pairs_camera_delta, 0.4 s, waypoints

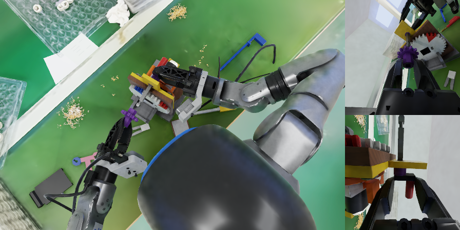R -28 -95 604, -95 -29 10, -5 -17 -98, 34. L -105 20 590, 29 -89 35, 52 46 72, 18. Camera 765, 0 -19 -98

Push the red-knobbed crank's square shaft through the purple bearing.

R: position x=+0 y=+5 z=+0 rotation rx=-7.7 ry=+9.6 rz=-2.6 grip=-34 | L: position x=+0 y=+0 z=+1 rotation rx=-0.1 ry=-0.1 rz=+0.0 grip=-18
